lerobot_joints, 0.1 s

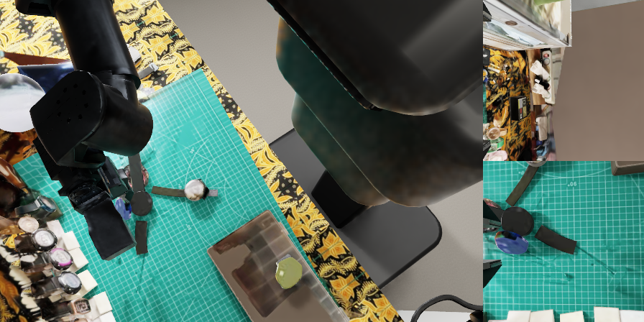R joints -32 -45 75 -122 26 77 66, 311 -191 92, 0 0 -100, 100 -10 0, 34. L joints 70 11 7 -150 9 3 -2, 262 234 294, 96 -13 -23, -14 -99 -1, 107. Camera 227 83 830, -18 -26 -95, -82 58 0
{"right_j1.pos": -31.8, "right_j2.pos": -45.3, "right_j3.pos": 75.2, "right_j4.pos": -121.6, "right_j5.pos": 25.9, "right_j6.pos": 76.7, "right_j7.pos": 65.8, "right_grip.pos": 32, "left_j1.pos": 69.8, "left_j2.pos": 11.2, "left_j3.pos": 7.5, "left_j4.pos": -150.3, "left_j5.pos": 9.5, "left_j6.pos": 3.2, "left_j7.pos": -1.9, "left_grip.pos": 100}

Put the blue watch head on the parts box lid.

{"right_j1.pos": -32.0, "right_j2.pos": -45.5, "right_j3.pos": 75.2, "right_j4.pos": -121.5, "right_j5.pos": 25.9, "right_j6.pos": 76.4, "right_j7.pos": 65.9, "right_grip.pos": 33, "left_j1.pos": 69.8, "left_j2.pos": 11.2, "left_j3.pos": 7.5, "left_j4.pos": -150.3, "left_j5.pos": 9.5, "left_j6.pos": 3.2, "left_j7.pos": -1.9, "left_grip.pos": 100}
